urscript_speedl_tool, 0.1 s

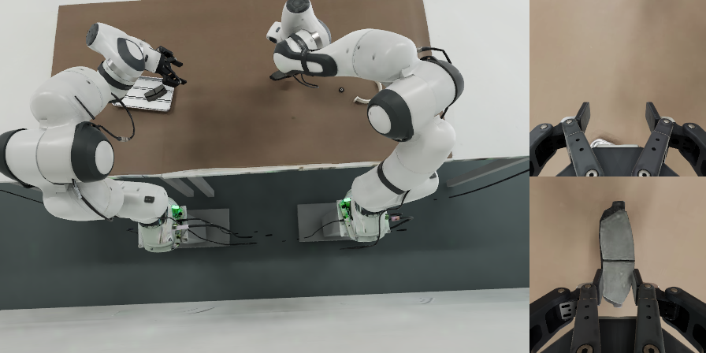R 83 1092 691, -1 100 1, -27 -1 96, 34. L -321 1044 651, 51 85 16, 24 4 -97, 71. Camera 1162, -1 97 24, 100 1 0

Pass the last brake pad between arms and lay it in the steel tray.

speedl(in_tool([0.122, 0.022, -0.026, 0.02, -0.03, 0.32]), a=5) # right
rq_move(255) # right
speedl(in_tool([0.117, -0.007, 0.040, -0.12, 0.00, 0.20]), a=5) # left
rq_move(47) # left
